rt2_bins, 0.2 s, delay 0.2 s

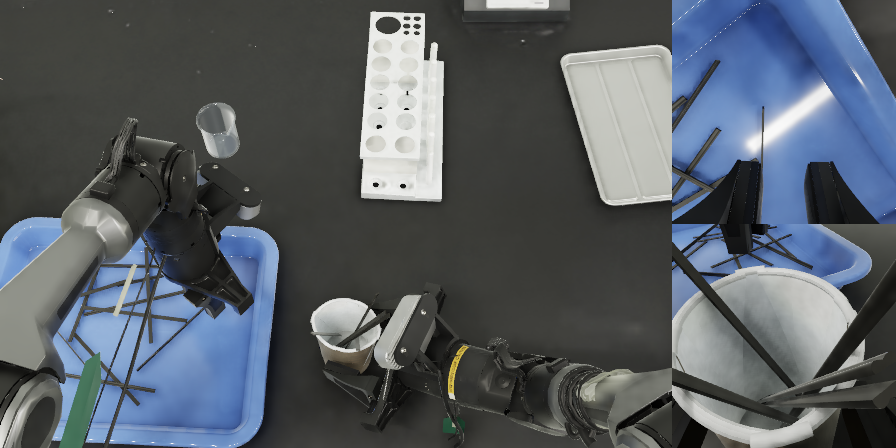R 311 22 44, 37 83 -41, 91 -41 -2, 54. L 357 186 62, -7 -4 -100, -63 -77 7, 20. Camera 5 -3 862, 48 5 -87, 4 -100 -4

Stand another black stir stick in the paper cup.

0 128 128 128 128 128 128 114 128 128 128 128 128 127 202
